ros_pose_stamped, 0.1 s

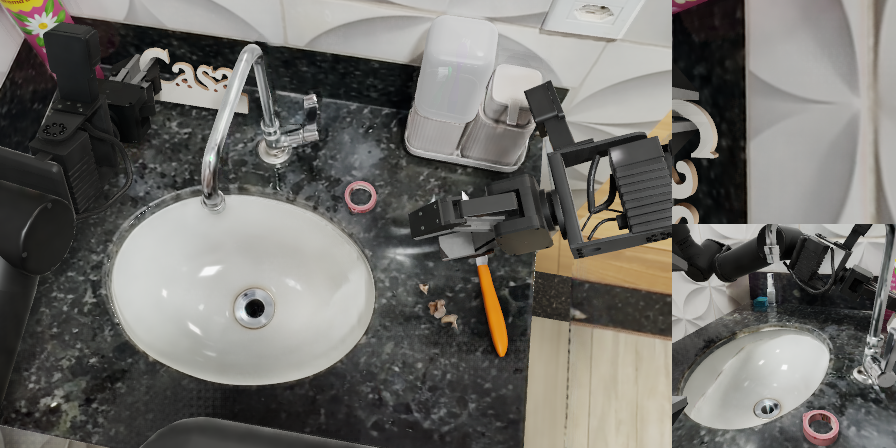R 377 -50 151, -24 86 -44, 14 -42 -90, 88. L 574 337 76, 91 -1 -42, -1 -100 0, 16. Camera 145 3 753, 36 7 -93, 18 -98 0
right_pose: {position: {x: 0.3767, y: -0.0499, z: 0.1510}, orientation: {x: -0.841, y: -0.122, z: 0.066, w: 0.523}}
right_gripper: {position: 0.0875}
left_pose: {position: {x: 0.5744, y: 0.3373, z: 0.0760}, orientation: {x: 0.842, y: -0.003, z: 0.539, w: 0.001}}
left_gripper: {position: 0.0164}

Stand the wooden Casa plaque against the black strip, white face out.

right_pose: {position: {x: 0.3768, y: -0.0500, z: 0.1509}, orientation: {x: -0.841, y: -0.122, z: 0.065, w: 0.524}}
right_gripper: {position: 0.0882}
left_pose: {position: {x: 0.5770, y: 0.3380, z: 0.0743}, orientation: {x: 0.842, y: -0.003, z: 0.539, w: 0.002}}
left_gripper: {position: 0.0021}
